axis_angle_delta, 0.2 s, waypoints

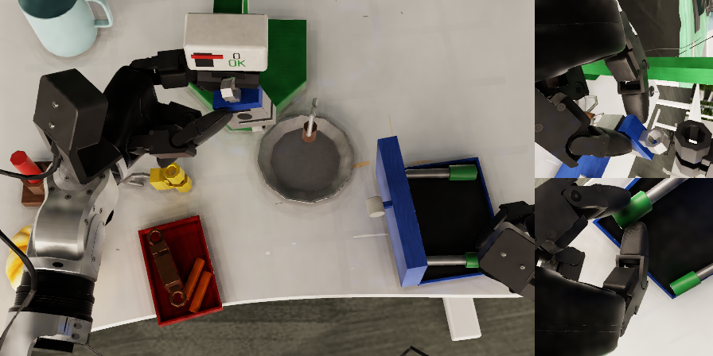R 196 -227 21, 3 52 -85, 96 -24 -12, 16, tips 4 72 129, 2 96 125, -44 44 62. L 342 44 227, -21 -98 0, -98 21 0, 17, tips 17 -70 128, 17 -90 131, -33 -36 59. Camera 65 55 777, 34 -6 -94, -18 -98 0

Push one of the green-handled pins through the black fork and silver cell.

right position: 0.0 0.0 1.0; rotation: 0.73 0.53 0.43 0.4; gripper: 0.0; middle: 0.0 0.0 0.0
left position: 0.0 0.0 0.1; rotation: 0.06 0.84 0.54 0.4; gripper: 0.0; index: 0.0 0.0 0.0
